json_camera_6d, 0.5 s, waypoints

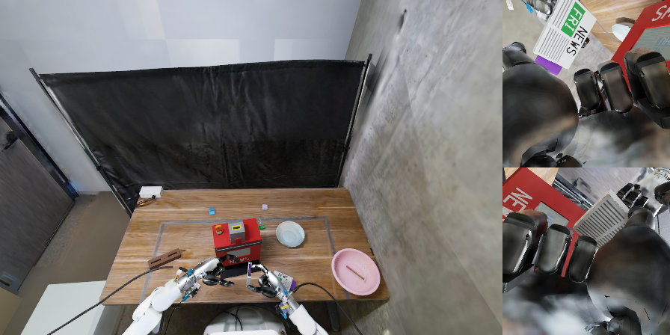R -4 487 1056, -98 -17 -10, -4 64 -76, 64, tips -3 -121 247, -4 -201 248, 13 -140 144, 30 -147 140, 45 -146 122. L -76 442 1010, 91 38 18, 13 -65 75, 85, tips -52 111 240, -53 209 241, -17 145 148, 0 151 137, 18 158 128. Camera 1340, 1 -71 -71
{"right": {"position": [-0.004, 0.487, 1.056], "rotation": [-0.199, 0.744, 0.638, -0.036, 0.645, -0.763], "gripper": 0.064, "thumb": [-0.003, -0.121, 0.247], "index": [-0.004, -0.201, 0.248], "middle": [0.013, -0.140, 0.144], "ring": [0.030, -0.147, 0.140], "little": [0.045, -0.146, 0.122]}, "left": {"position": [-0.076, 0.442, 1.010], "rotation": [-0.401, 0.652, 0.643, 0.131, -0.654, 0.745], "gripper": 0.085, "thumb": [-0.052, 0.111, 0.240], "index": [-0.053, 0.209, 0.241], "middle": [-0.017, 0.145, 0.148], "ring": [0.000, 0.151, 0.137], "little": [0.018, 0.158, 0.128]}}

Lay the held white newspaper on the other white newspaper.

{"right": {"position": [-0.003, 0.492, 1.040], "rotation": [-0.253, 0.712, 0.655, -0.096, 0.655, -0.749], "gripper": 0.021, "thumb": [-0.003, -0.121, 0.247], "index": [-0.004, -0.200, 0.248], "middle": [0.013, -0.140, 0.144], "ring": [0.030, -0.147, 0.140], "little": [0.045, -0.146, 0.122]}, "left": {"position": [-0.076, 0.442, 1.011], "rotation": [-0.402, 0.653, 0.642, 0.129, -0.654, 0.746], "gripper": 0.087, "thumb": [-0.052, 0.111, 0.240], "index": [-0.053, 0.209, 0.241], "middle": [-0.017, 0.145, 0.148], "ring": [0.000, 0.151, 0.137], "little": [0.018, 0.158, 0.128]}}
